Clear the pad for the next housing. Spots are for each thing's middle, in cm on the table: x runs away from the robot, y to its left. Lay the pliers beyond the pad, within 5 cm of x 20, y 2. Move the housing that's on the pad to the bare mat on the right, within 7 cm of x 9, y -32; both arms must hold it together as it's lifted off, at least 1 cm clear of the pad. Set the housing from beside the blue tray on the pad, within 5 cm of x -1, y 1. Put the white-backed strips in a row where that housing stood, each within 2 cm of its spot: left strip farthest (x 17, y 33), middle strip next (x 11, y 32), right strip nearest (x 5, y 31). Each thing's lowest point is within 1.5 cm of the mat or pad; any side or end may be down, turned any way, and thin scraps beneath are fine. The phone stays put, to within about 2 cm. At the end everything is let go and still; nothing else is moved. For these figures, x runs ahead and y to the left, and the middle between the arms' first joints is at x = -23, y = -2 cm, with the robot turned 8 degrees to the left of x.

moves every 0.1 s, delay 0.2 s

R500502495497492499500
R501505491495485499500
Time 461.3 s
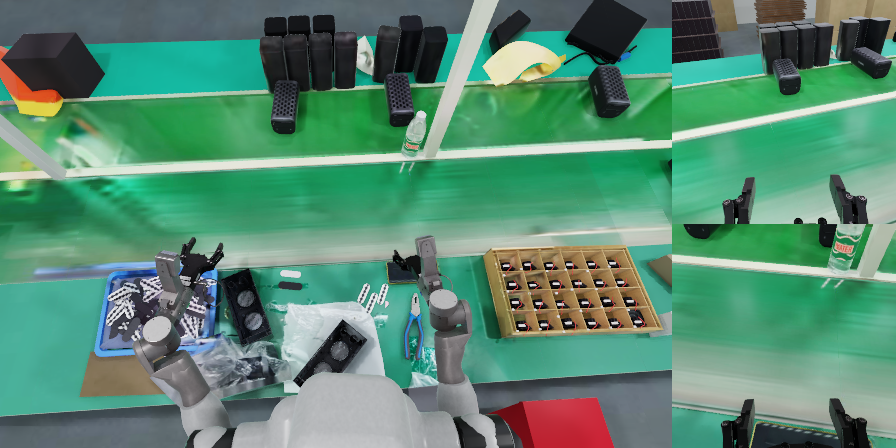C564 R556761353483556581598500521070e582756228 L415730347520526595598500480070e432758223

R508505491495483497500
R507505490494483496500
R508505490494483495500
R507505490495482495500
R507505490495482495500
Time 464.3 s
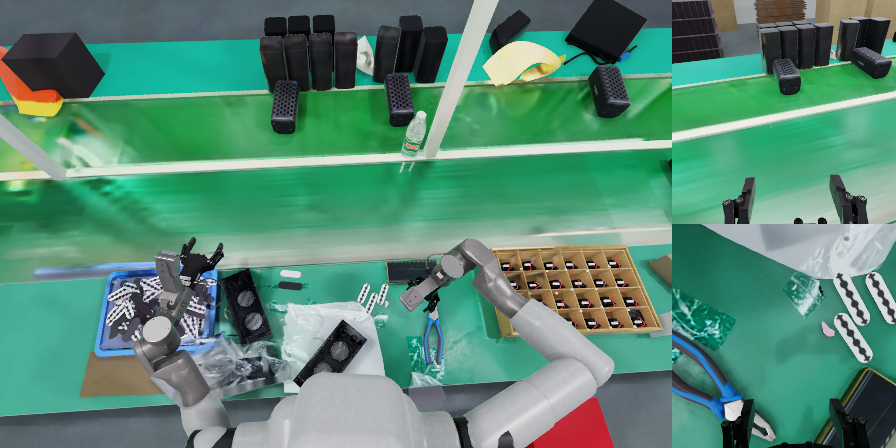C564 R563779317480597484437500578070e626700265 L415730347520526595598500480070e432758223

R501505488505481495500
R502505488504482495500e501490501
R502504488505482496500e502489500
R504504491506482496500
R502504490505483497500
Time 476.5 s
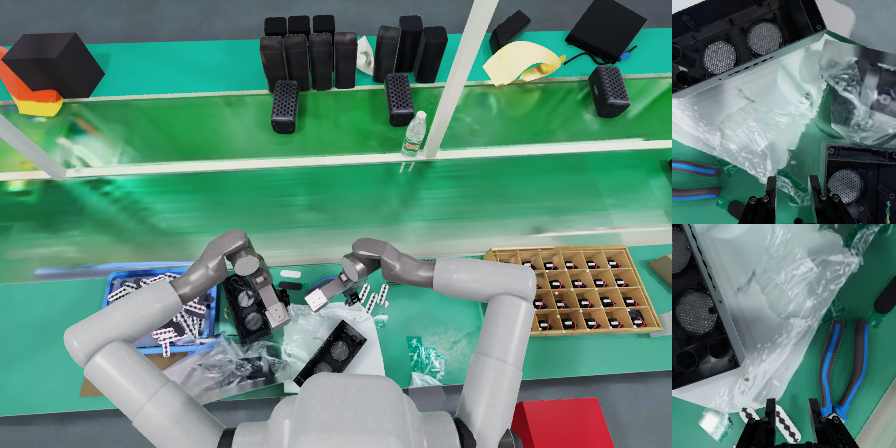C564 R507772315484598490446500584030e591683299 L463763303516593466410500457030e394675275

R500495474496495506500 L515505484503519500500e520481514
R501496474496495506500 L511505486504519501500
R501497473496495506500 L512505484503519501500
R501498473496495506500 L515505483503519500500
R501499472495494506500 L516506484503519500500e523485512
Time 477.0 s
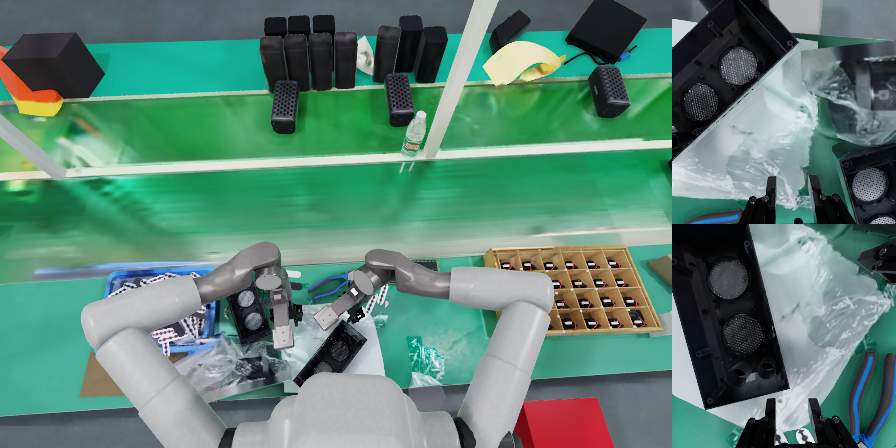C564 R508770302476595481439500579030e599684295 L470766296503595469400500490030e402670282

R501499473495495506500 L515506483503518500500e525481511
R501500473495495505500 L511505485504519500500
R501501472495495505500 L513505484503519499500
R502502472495495505500 L515505483503519499500
R502502472495495505500 L515505483502519499500e523492509
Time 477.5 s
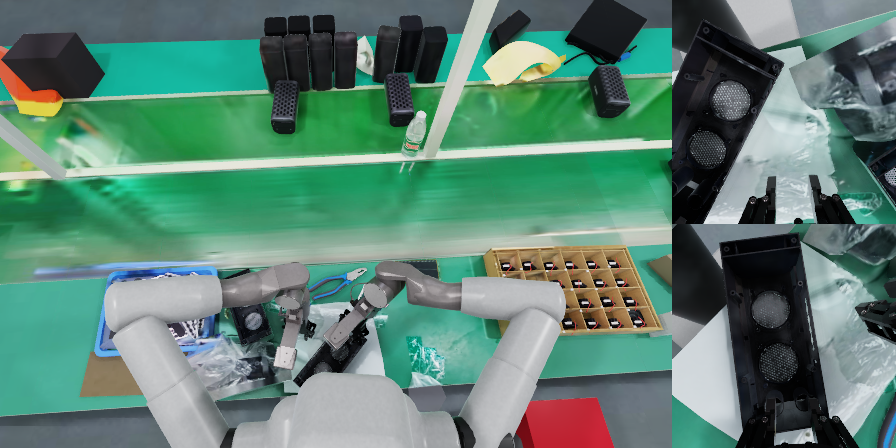C564 R508770288469590470431500573030e605687292 L477769289494597476403500525030e412666287

R501501484497497503500 L510502488501511499500e517489504
R501502486498497503500 L506502492502509499500
R501502484497497503500 L508503492502511499500
R502503483497497502500 L509503489501511499500
R501502491498498502500 L506502493500506499500
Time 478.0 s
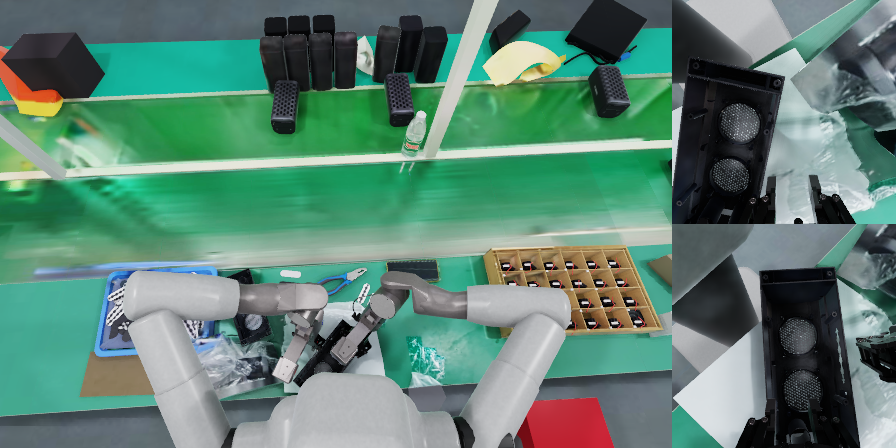C564 R509771278465586462427500568030e608690289 L482771283490598482412499548030e419664290

R501502493498498502500 L505502493500505499500
R501502493 L506502494501506499500e508497502
R501502492499499501500 L506501493500506499500e509496502
R501502492499498501500e503507497 L504501496500505499500
R501502493499498501500 L504502496500505499500
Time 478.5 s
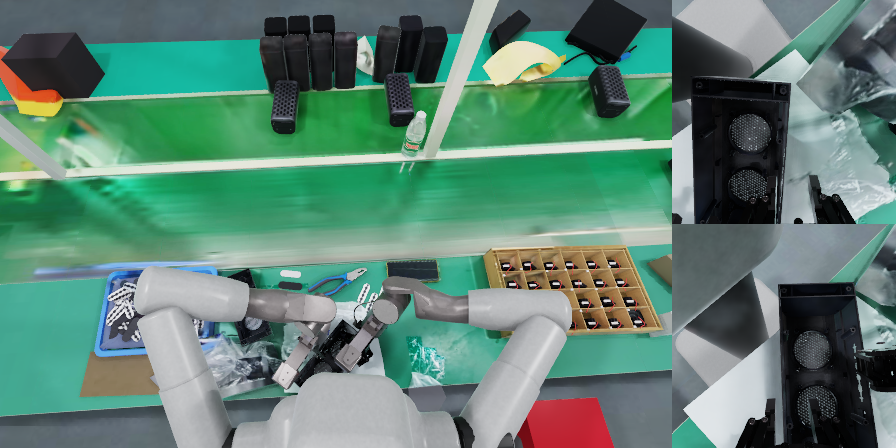C564 R509772273464584459425500566030e609691288 L485772280489598485418500558030e423664292

R499501493498499502500 L504502494500505499500
R500501494 L505501494500505499500
R500501497 L503500496
L502500498
L501500498
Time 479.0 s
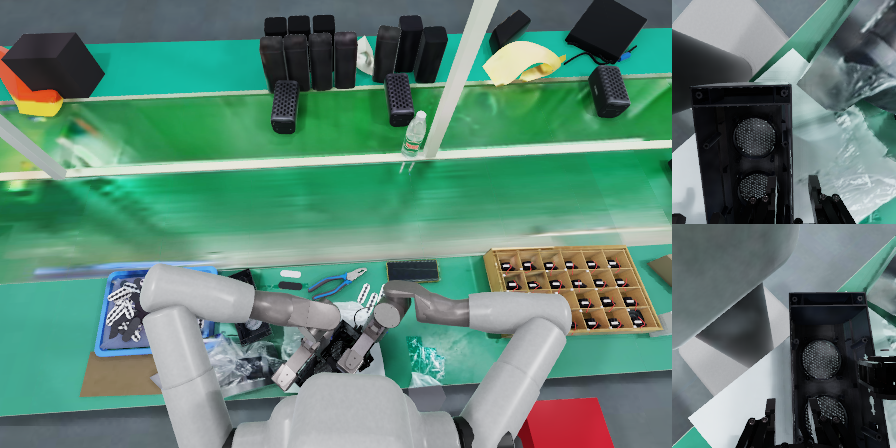C564 R509772270463582456423500564030e610694288 L486773279489598487423500564030e425665293

L501500499
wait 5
R500506501500499500500 L501506502
R500511502 L501512503
R499509501 L500510501
R499507500 L500508500
R499508501 L500508501
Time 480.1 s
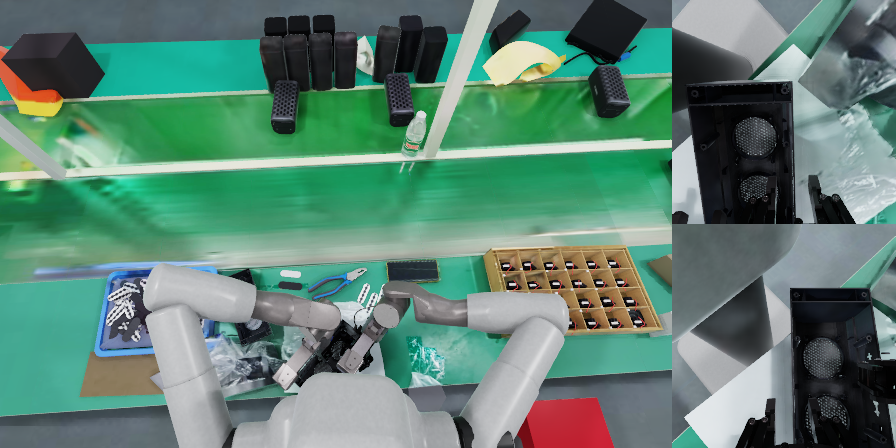C564 R509775270464582456423500564030e609695288 L487776279489598486423501564030e426667294

R500508501 L500509500
R500507500 L500508500
R499506500 L500507499
R499506500 L499507499
R500506500 L499507500
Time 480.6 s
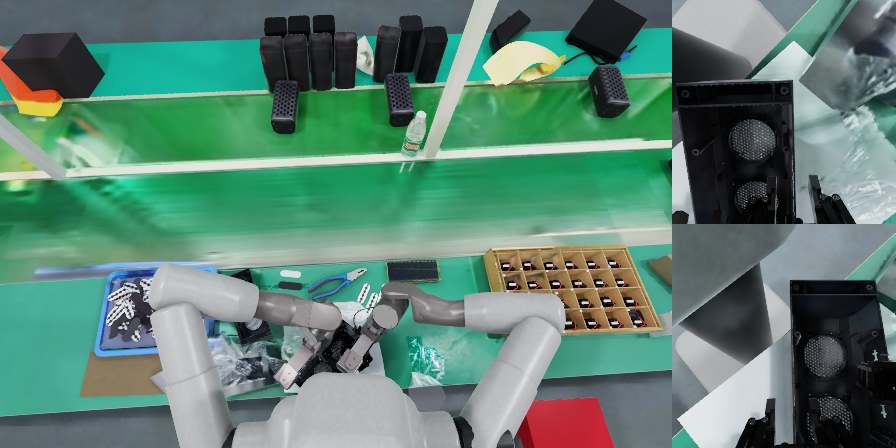C564 R509779271464582456423500564030e608696288 L487779280490598486423501564030e426670295

R500505500 L500506500
R499503500500499500470 L500503499500500500470
R499501500500499500470 L500501499500501500470
R500500500500500500483 L499501499500501501483
R501500499499500500495 L498501500501500501495
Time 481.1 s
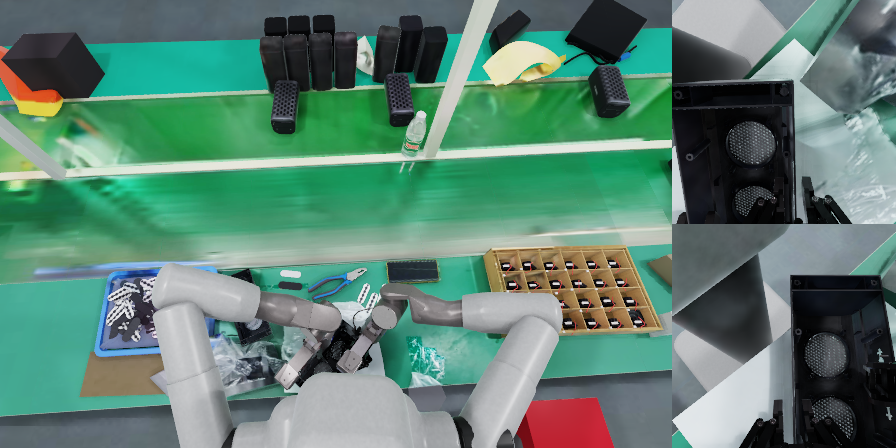C564 R509781271464582456423500563006e608697289 L487781279490599486423501564005e427671295

R501500499499500500495 L498501500501500501495
R501500499500500500495 L498500501500500501495
L498500501
L498501501
hold
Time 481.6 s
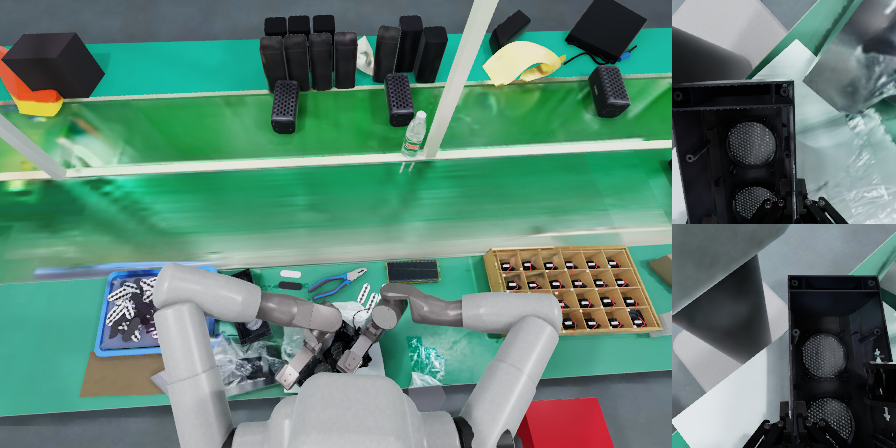C564 R509781271463582456423499563006e608697289 L488781279490598486423501564005e427671295

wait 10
R501495500 L498496501
R501490500 L498491501
R500485500 L498485502
R500483500 L498483502
R501482501 L498482502
R501481501 L499481502
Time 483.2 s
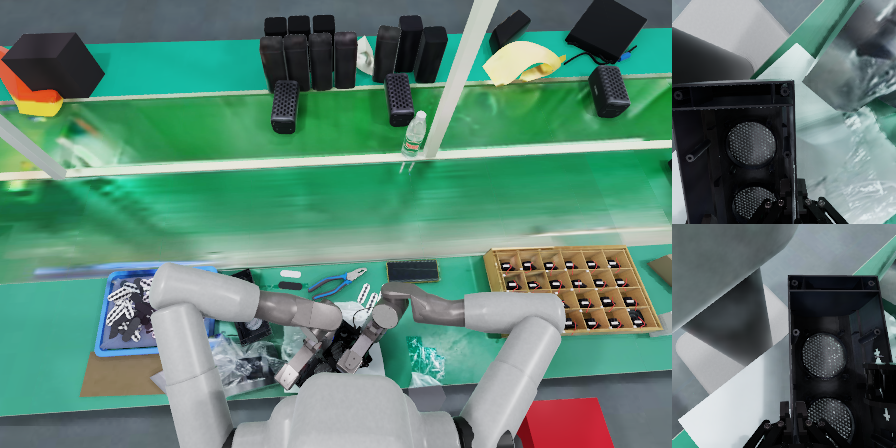C564 R509776270464582456423500563005e609695288 L487776279489598485423501564005e426668294

R501488501 L498488502
R501496501 L498496502
L498500501
hold
hold
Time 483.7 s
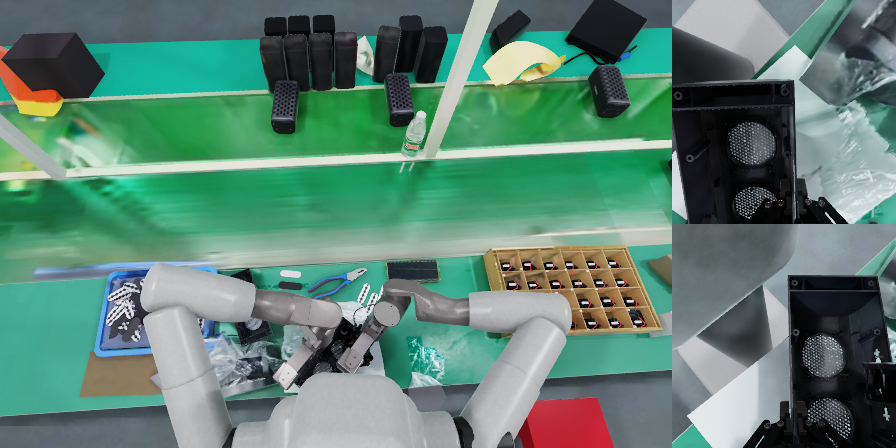C564 R509771271463582456423499563005e610693288 L488771279489598486423501564005e425664293

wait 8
L498500501501501500519
L498500501501501500519
L499500500500500500514
R498500501 L502499499
R498500501 L502499499
hold
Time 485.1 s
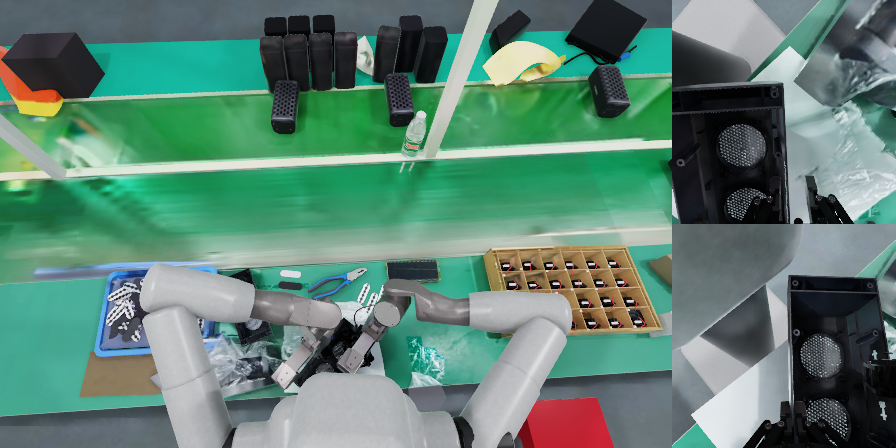C564 R510771270464582456423500563004e610693288 L487772279489598487424500564023e425663292

hold
L501487500
L501474501
L495473508501496500500
L489477512502492500500
R512500503500503500496 L481490517502487499508
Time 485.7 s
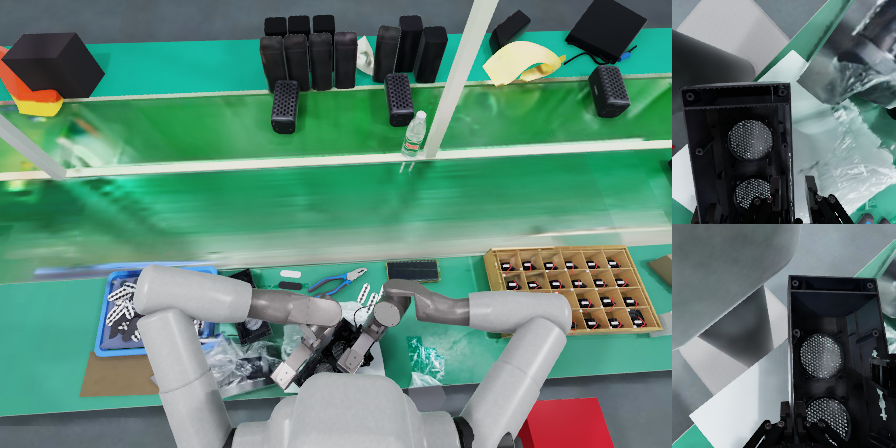C564 R509771270464582456423500563004e611693286 L486764280489598486422501563023e422660290

R525500505500507500496 L477501521501483499508
R532500506500509500496 L475507521501482500505
R532499506499509500496 L476507522501482500500
R532499506499509500496 L475508522501482500500
R533500507500510500496 L475508522501481500500
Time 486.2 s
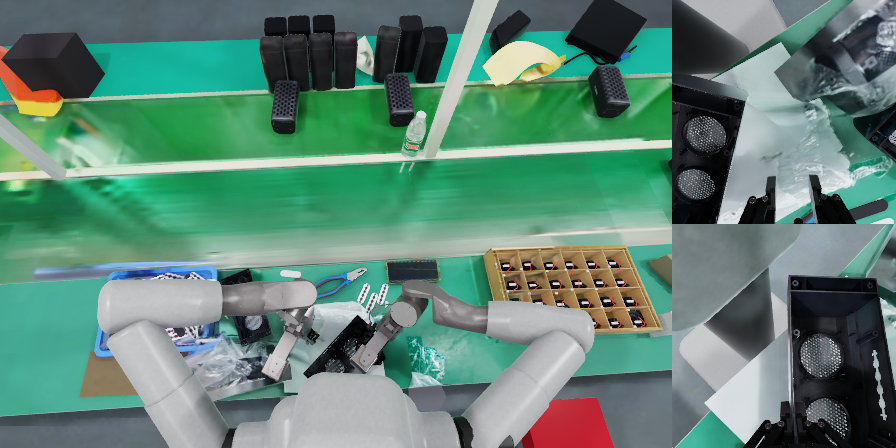C564 R520771273459582460430500571004e620691276 L476763290494599486408500539030e410658283

R533500506500510500496 L475508522501482500500
R532500506500509500496 L475508522502482500500
R532500506500509500496 L475508522502482500500
R532500507500510500496 L475508521501482500500e479515488
R532500507500510500496 L475508521501482500500e480517488
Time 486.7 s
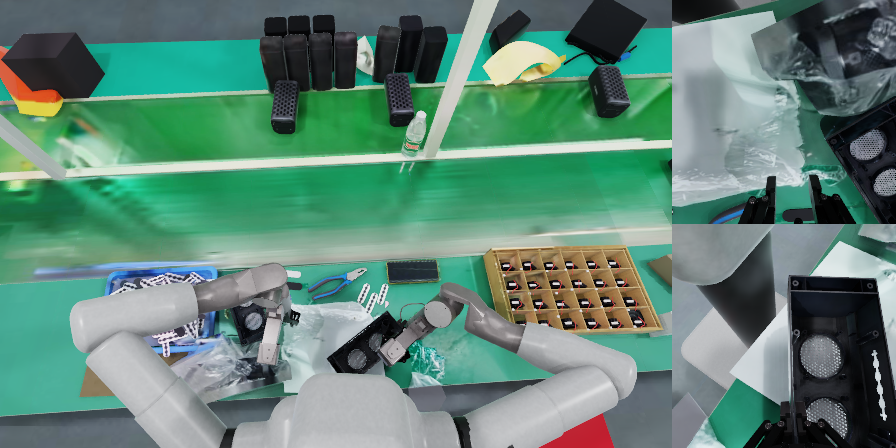C564 R537771276453582467442500582004e631690257 L463767301499599488400500507030e400662277

R532501507500510500496 L476508520501482499500
R532501507500510500496 L476508521501482500500
R533501506500510500496 L475509521501482500500
R533501507500509499496 L475509521501482500500
R533501507500509499496 L475509520500481501500e490515493
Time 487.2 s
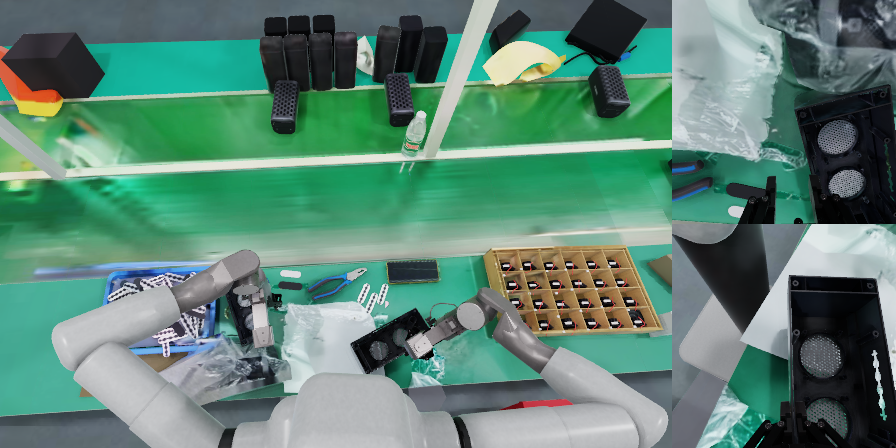C564 R552771279448582475457500590004e635689238 L451771312503600491403500476030e393668271

R532501508501510500496 L485506511500489501500e493513496
R533501508501510500496 L497503502500497499500
R533502507500510500496
R532502507500510500496e498492485
R532503507500509500496e498490488
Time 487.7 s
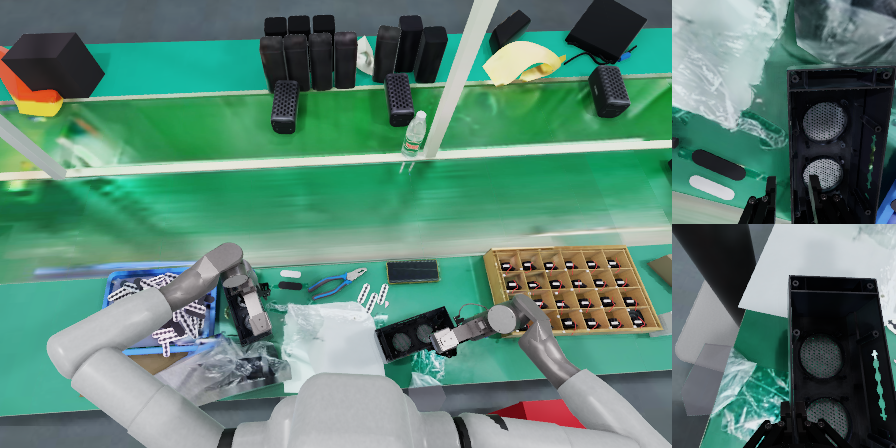C564 R569772283445582484472500596004e635688226 L444773317504600492408500460030e390671269

R533506504499509500496
R520504502499506500496
R517504502500505500496
R518505502500505500496
R519506502499506500496
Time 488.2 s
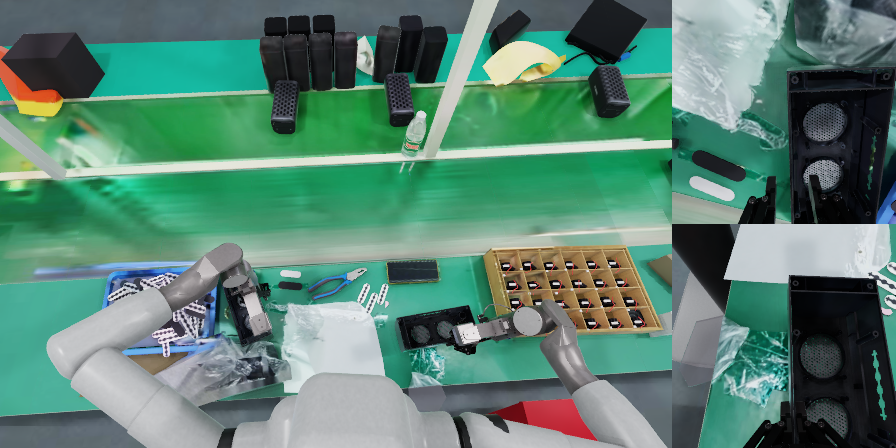C564 R581774286443582491484499599004e635686221 L444773317504600492408500460030e390671269

R511503501500504500496
R507506501e501493503
R505509500500501500496e501493507
R504509498
R504507499499501501496
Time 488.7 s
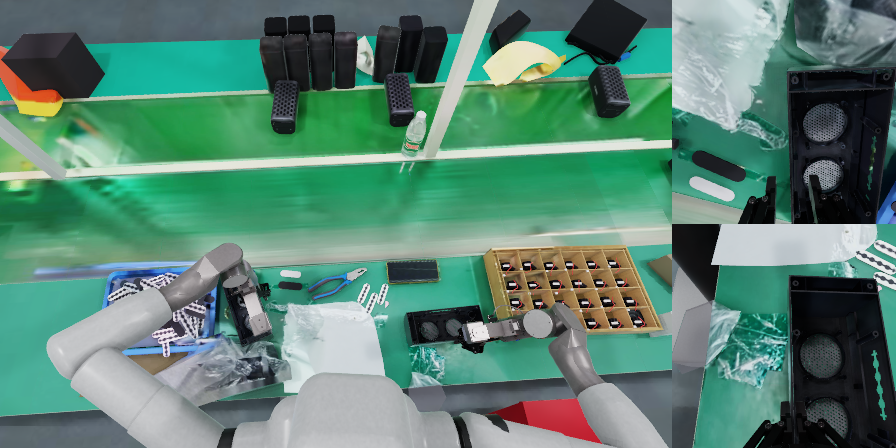C564 R587777288444582495490499599004e635685220 L444773317504600492408500460030e390671269

R504506500
R503507499499501500496
R503507500
R503505500500501500496
R502503500500501500522
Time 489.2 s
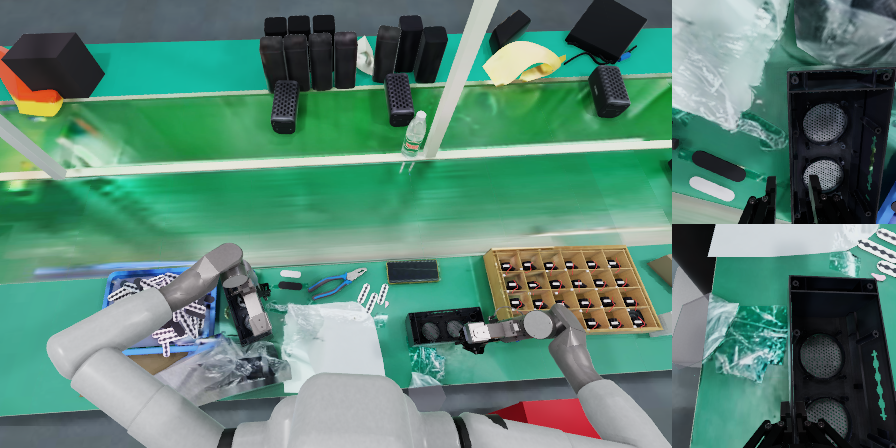C564 R588780287443582495491500600004e635684222 L444773317504600492408500460030e390671269

R502502500500501500522
R502502499500501500516
R501501499
R501501498
hold
